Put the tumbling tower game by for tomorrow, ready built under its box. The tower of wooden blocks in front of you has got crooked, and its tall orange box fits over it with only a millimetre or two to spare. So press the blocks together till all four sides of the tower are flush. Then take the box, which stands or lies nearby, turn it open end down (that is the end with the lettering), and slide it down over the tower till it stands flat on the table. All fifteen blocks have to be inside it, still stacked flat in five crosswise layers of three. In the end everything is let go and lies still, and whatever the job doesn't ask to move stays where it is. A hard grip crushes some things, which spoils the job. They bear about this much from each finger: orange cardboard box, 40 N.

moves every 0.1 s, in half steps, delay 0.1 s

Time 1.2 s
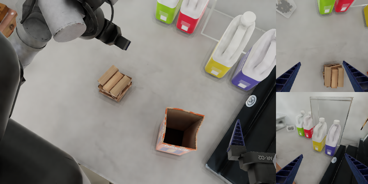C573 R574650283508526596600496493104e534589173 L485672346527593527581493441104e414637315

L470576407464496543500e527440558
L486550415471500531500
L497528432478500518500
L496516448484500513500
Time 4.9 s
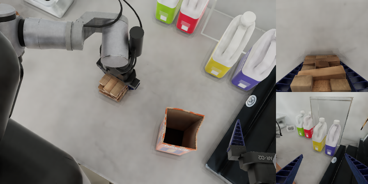C573 R574650283508526596600496493104e534589173 L485711329500600500584500445094e424625326

L467500449
L460502435e457516509
L476500458e475504508
L491500487
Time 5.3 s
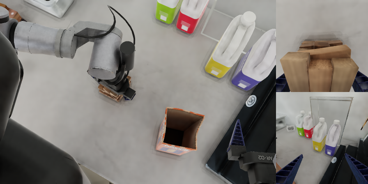C573 R574650283508526596600496493104e534589173 L478711320500600501584501445103e418627327

hold
L500500500500500500467
L501500497499500498467
L501500497499500498481
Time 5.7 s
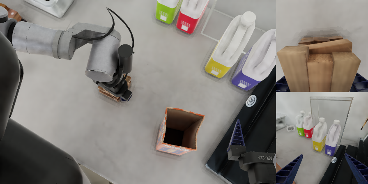C573 R574650283508526596600496493104e534589173 L478711320500600501584500445077e417627327

L499500498500500500494
L500500500500500500512
L500500500500500500512
L507462510500500500507
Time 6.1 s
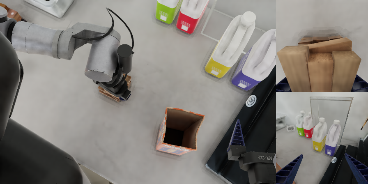C573 R574650283508526596600496493104e534589173 L478711320500600500584500445087e417626328

L512422519
L521404527
L520406526
L514446518e509464522
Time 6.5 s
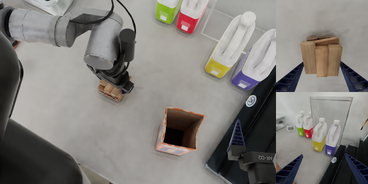C573 R574650283508526596600496493104e534589173 L481694323499600500584500445088e418621331

L506484508e505480513
L497500504
hold
hold
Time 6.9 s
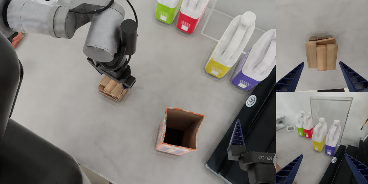C573 R574650283508526596600496493104e534589173 L481692324500600500584500445088e419618333

hold
L501498502500456500500
L501498502500410500500
L499502498498400501508
L500502496497400499508
L498500496500400500508e487512496
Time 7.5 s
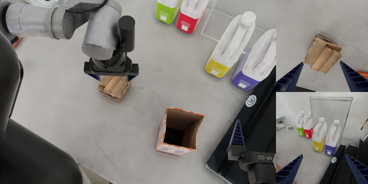C573 R574650283508526596600496493104e534589173 L482692325500600500599500516095e417622331

L498500496500400500505e487508497
L500500500500402500507
L499502498500400500505
L500522496499444498500
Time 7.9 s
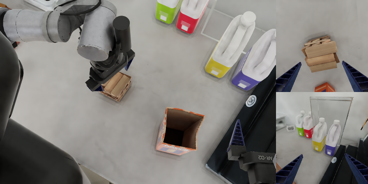C573 R574650283508526596600496493104e534589173 L482692325499600501558500581103e415625330

L498544496497490499500e494502501
L496564500e497498504
L495570507
L495552503
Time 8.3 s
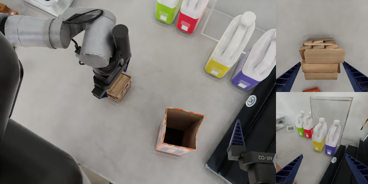C573 R574650283508526596600496493104e534589173 L482701324501600500555500584103e414627328

L495544498
L497548499
L495532498
L496510500
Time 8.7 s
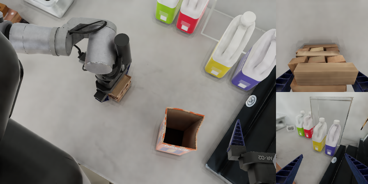C573 R574650283508526596600496493104e534589173 L481711324500600500555500584103e415629326

L500502500500500500467
L498502501500500500467
L498502501501500502481
L499502503501500502494
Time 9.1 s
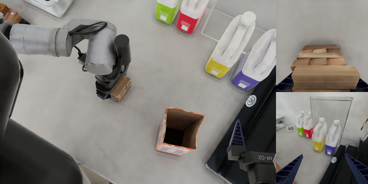C573 R574650283508526596600496493104e534589173 L482711324500600500555500584077e415629326

L499502503500500500528
L498502501500500500528
L478502514500500500517
L461500525e462494522
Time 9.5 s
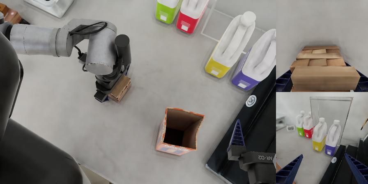C573 R574650283508526596600496493104e534589173 L480711325500600500555500584103e414629326

L472500516e474494515
L496498502
L504498495500500500467
L503498496500500500467
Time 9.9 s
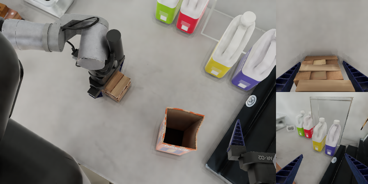C573 R574650283508526596600496493104e534589173 L476711328500600500555500584096e410628328

L502498499500500500481
L500498500500500500495
L500500500500500500528
L500500500500500500528
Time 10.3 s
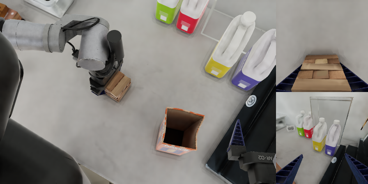C573 R574650283508526596600496493104e534589173 L477711327500600500555500584086e412629327

L526500485500500500517
L551500467
L560500460
L534502478
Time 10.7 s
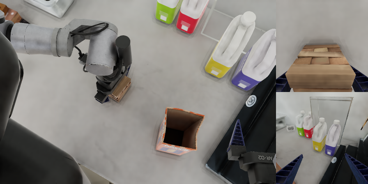C573 R574650283508526596600496493104e534589173 L484711323500600500555500584103e416629326

L509502495
hold
L501500502500500500467
L501500502500500500467
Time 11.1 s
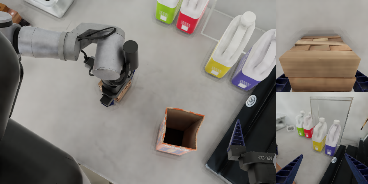C573 R574650283508526596600496493104e534589173 L486711321500600500555500584090e420628324

L500500500500500500481
L500500500500500500495
L500500500500500500513
L500500500500500500513
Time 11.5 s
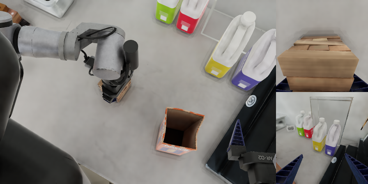C573 R574650283508526596600496493104e534589173 L486711321500600500555500584080e420627325

L489462505500500500508e487480527
L480422513e475468542
L482406518
L484406513
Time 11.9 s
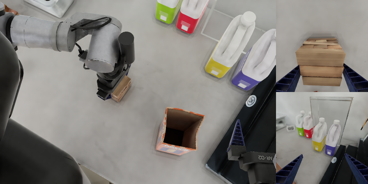C573 R574650283508526596600496493104e534589173 L482699323499600500554501584088e417623330

L493444508501546497500
L501482502501592497500
L500500500500602500500
L500500504501598502500
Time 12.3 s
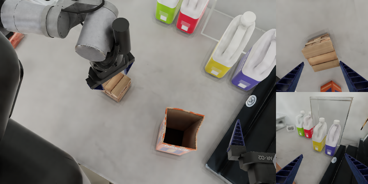C573 R574650283508526596600496493104e534589173 L482692324500600499591500542088e416618335

L500500504503598501506
L499500503502600499506
L497500504500600500505
L500500504500600500500
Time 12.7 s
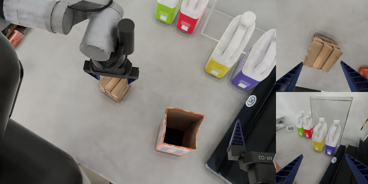C573 R574650283508526596600496493104e534589173 L482692324500600500594500466094e419613336

L505530509500554500500
L507558514501510502500
L502566513
L506564517
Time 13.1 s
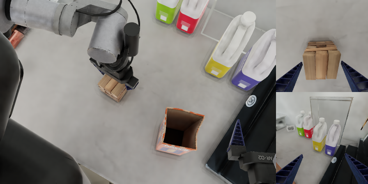C573 R574650283508526596600496493104e534589173 L483701326500600500583500444095e423614334

L511566521
L508556520
L501530511
L497508504
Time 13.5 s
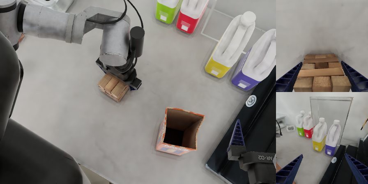C573 R574650283508526596600496493104e534589173 L485711330500600500583500445095e426617330

L499502498500500500475
L499502498500500500475
L499500498500500500487
L499500498500500500495
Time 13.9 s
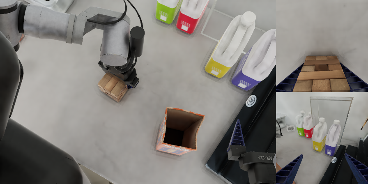C573 R574650283508526596600496493104e534589173 L485711330500600500583500445076e426617330

L499500498500500500513
L499502498500500500513
L483502475500500500508
L467500449
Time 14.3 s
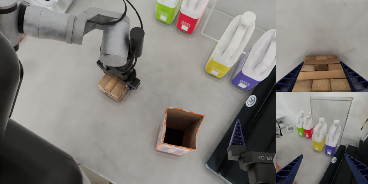C573 R574650283508526596600496493104e534589173 L484711328500600501584500446088e425618330

L460500435
L473500456
L488500481
hold
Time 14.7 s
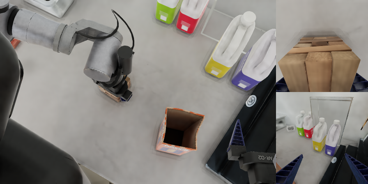C573 R574650283508526596600496493104e534589173 L478711319500600500583500445088e420620332

L500498500500500500482
L499498503500500500482
L499500503500500500491
L500500500500500500495
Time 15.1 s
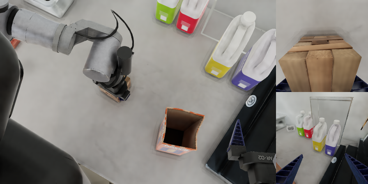C573 R574650283508526596600496493104e534589173 L478711319500600500583500445076e419620332

L500500500500500500513
L500500500500500500513
L507460510500500500508
L515422520
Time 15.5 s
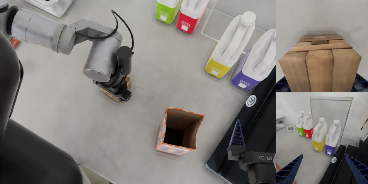C573 R574650283508526596600496493104e534589173 L478709319499600499583501445088e420618333

L524404528
L520408526e505466518
L513446516e502486508
L506484504
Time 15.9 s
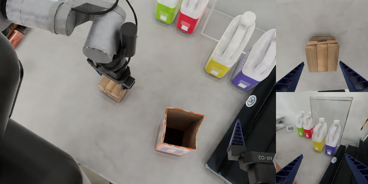C573 R574650283508526596600496493104e534589173 L482692324500600500584500445088e420613336

hold
hold
R483500462511504499500 L505492506500482491516
R465500423520508499500 L512484514498466483516
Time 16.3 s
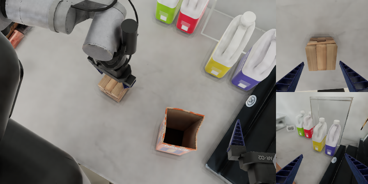C573 R573649280509522597600496492104e529591171 L482691325502600500587498450095e418613337

R449516405523510502500 L515482517496460479508
R442520409526510498500 L517480516495456478500
R433550426525510501500 L513478516493454477500
R429570444523510502500 L510478515492454475500
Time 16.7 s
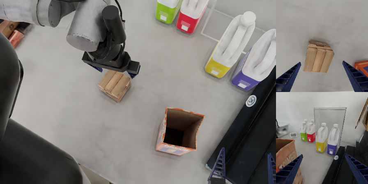C573 R560654262515503599599497485104e511603165 L485687329518598500597482481103e409615339

R424584467521508501500 L508480512490456476500
R425592480518508500500 L506478508485456476500
R420590494516506501500 L502478508484456477500e439532482
R415588501513504503500 L497478508484458477500e436534477
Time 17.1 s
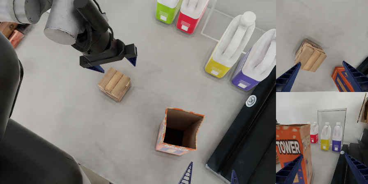C573 R544671257520489597598499479104e497619171 L486683332535594500592465517103e396619338

R412574507508502503500 L492478502481458476500
R411562510504502500500 L487478502481458476500
R429538510 L483480498476458476500
R446524510 L479478495474460475500
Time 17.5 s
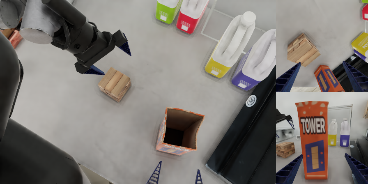C573 R526684259522484596598500478104e490629178 L484678333551586500574456550103e382624332

R473510505 L472478494475460477500
R490504503 L469478491475462477500
L464478487471464474500
L460480487468464476500
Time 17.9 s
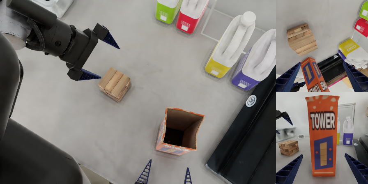C573 R523685260522485596598500478104e487630180 L478673331566575501548457577103e366627321

L453480484466466477500e426508421
L452478482466466477500e428500413
Re512496496 L450478481464468478500
Re512496496 L447478480463470476500
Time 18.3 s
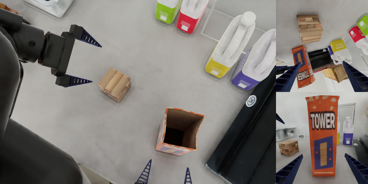C573 R523685260522484596597499477104e488630180 L469669327578563500520475595103e350626305

L446482483467472479500
L448486482466476482500
L461488486475482486500
L470496493482486491500e481484458
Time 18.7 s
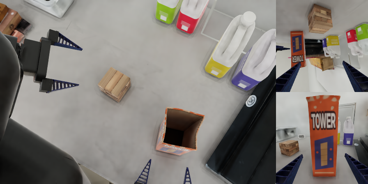C573 R523685260522484596598500478104e489630179 L459665324586551501501496600103e340620293

L487496496490494494500
L495500503
hold
hold
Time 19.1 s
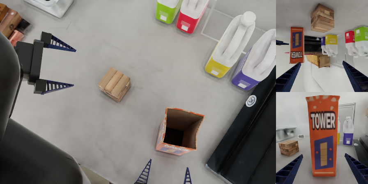C573 R523685260522484596598500478104e489630179 L457664323587549501499500600103e338619290

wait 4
R507498528
R513498556
R514494567
R511494557503502501500
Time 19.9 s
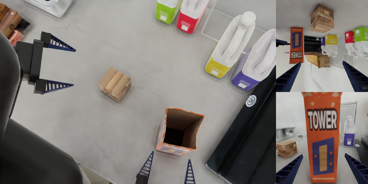C573 R525685267522485596598499478104e490631180 L457664323587549501499500600103e338619290

R508496546
R505498527
R505498522
R505498522
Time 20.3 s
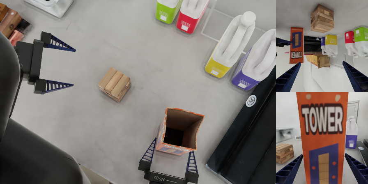C573 R527685275523485596597500477104e490634183 L457664323587549501499500600103e338619290

R503498523
R503500519
R501498515e512500501
R500498513e511500499
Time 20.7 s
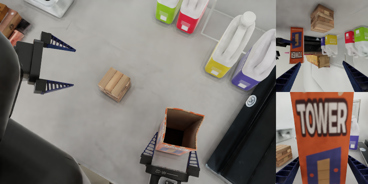C573 R528684279523484596597500477104e491635184 L457664323587549501499500600103e338619290

R497500508
R501500506
R502500508
R501500511
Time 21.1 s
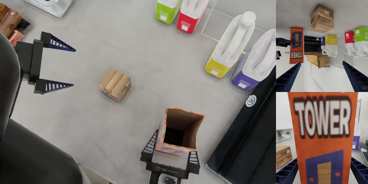C573 R528684281522484596597500477104e492635185 L457664323587549501499500600103e338619290

R502500508
R500500504500500500466
R499500503500500500466
R500500500500500500480
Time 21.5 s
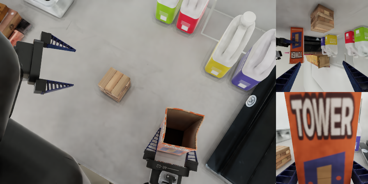C573 R529684282522484596597500477081e492635184 L457664323587549501499500600103e338619290

R500500500500500500490
R500500500500500500490
R500500500500500500490
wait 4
R498460501500498504490
R498420501500496509490
R497400499503490519490
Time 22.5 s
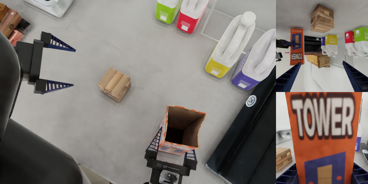C573 R528677283522486597598503479081e494630180 L457664323587549501499500600103e338619290

R495402503505484527490
R488420508505478536490
R484438513502476544490
R475460517499474546490
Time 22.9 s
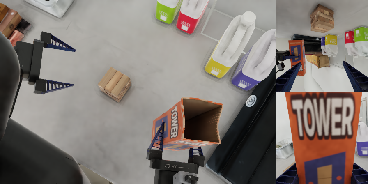C573 R527661284511488599595530493081e503619171 L457664323587549501499500600103e338619290

R473474521499474546490
R472490524497476547490
R469502527495476547490
R467508528493476548490
